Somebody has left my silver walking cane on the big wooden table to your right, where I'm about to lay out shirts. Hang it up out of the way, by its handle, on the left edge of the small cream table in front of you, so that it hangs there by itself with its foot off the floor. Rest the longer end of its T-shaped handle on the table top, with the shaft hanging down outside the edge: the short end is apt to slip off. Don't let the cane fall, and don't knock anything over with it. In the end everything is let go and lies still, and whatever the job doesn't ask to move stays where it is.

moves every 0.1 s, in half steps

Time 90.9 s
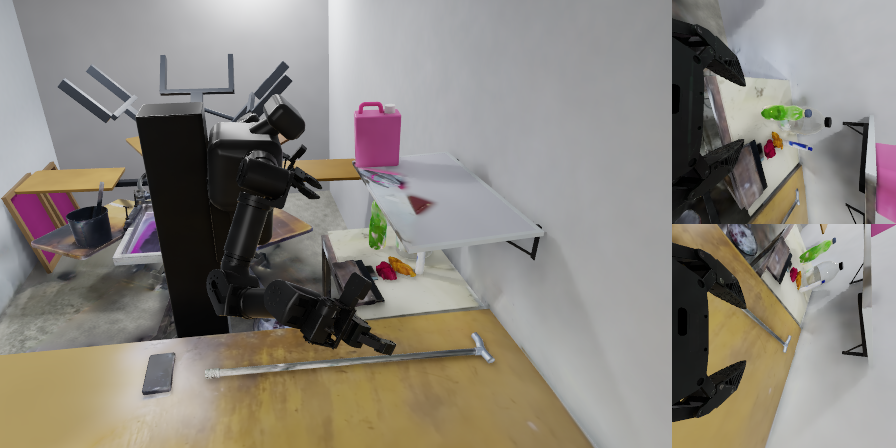C527 R531699489563559550563500422095e432679516 L491700707581558494493500400095e365660673

Re479484486
Re461466470
R494506498e453456461
R492506498e455452462
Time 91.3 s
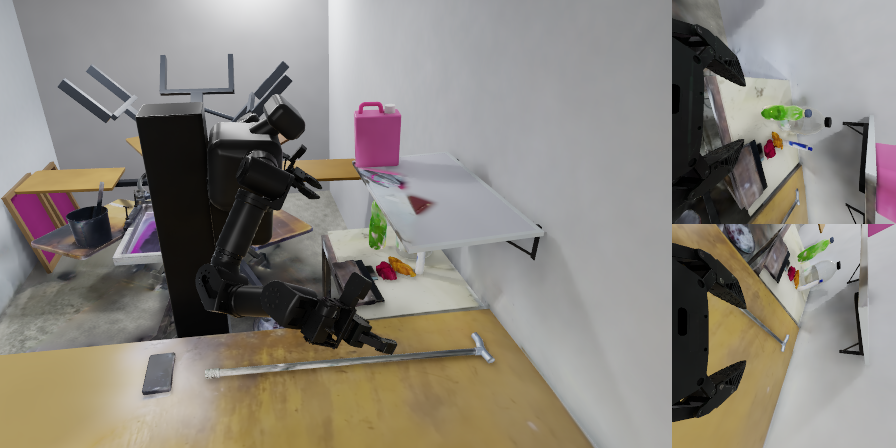C527 R532698489564558551562500422095e426673511 L491700707581558494493500400095e365660673

R492506500e459448461
R492508498e461444462
R492508498e460434457
R495508496e463426456
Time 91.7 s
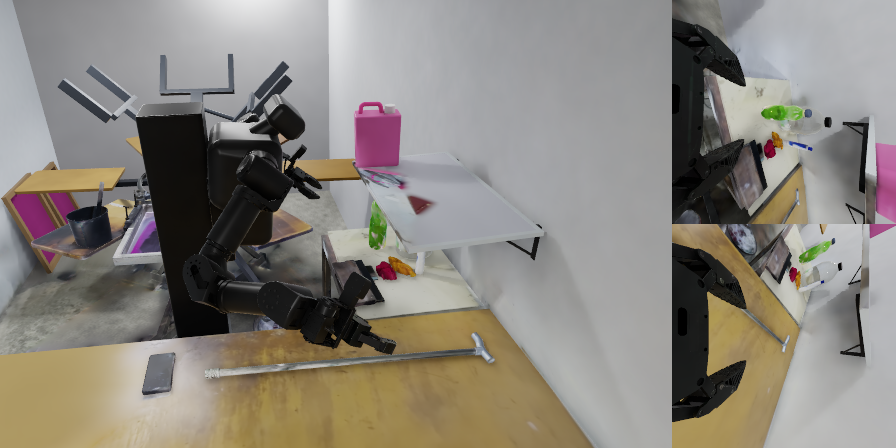C527 R531699489563559551563499422095e420664505 L491700707581558494493500400095e365660673

R498506499e467422455
R498504501e472416454
Re475412455
Re484408456
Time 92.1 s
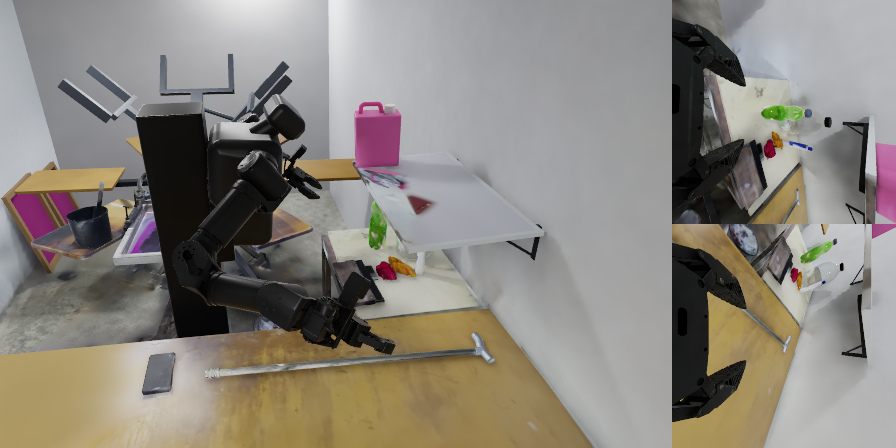C527 R530699489562560551563499423095e415652499 L491700707581558494493500400095e365660673

Re489408457
Re497406460
Re503404461
Re511404464
